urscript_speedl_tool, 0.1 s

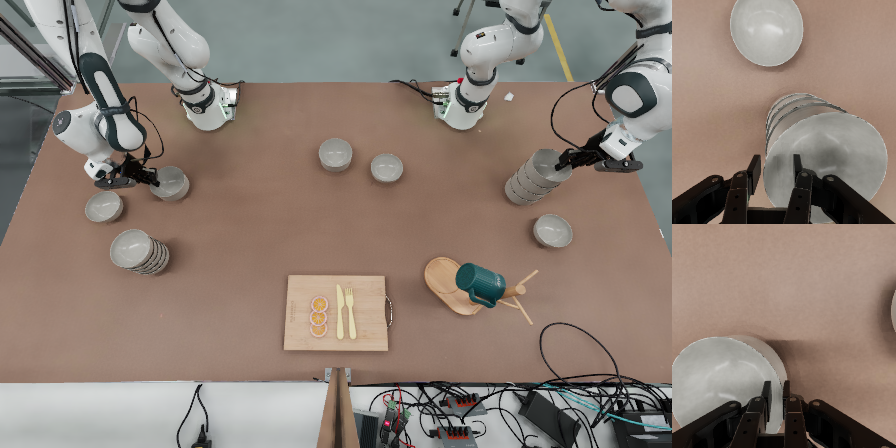R -683 1000 542, 14 99 2, -99 14 -3, 15. L 750 872 531, -15 99 5, -99 -15 -3, 39. Camera 1047, 0 94 35, 100 0 0

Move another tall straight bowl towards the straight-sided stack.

speedl(in_tool([0.005, -0.001, -0.001, 0.02, -0.01, -0.01]), a=5) # right
rq_move(254) # right
speedl(in_tool([0.001, 0.000, -0.011, 0.00, 0.00, 0.00]), a=5) # left
rq_move(139) # left
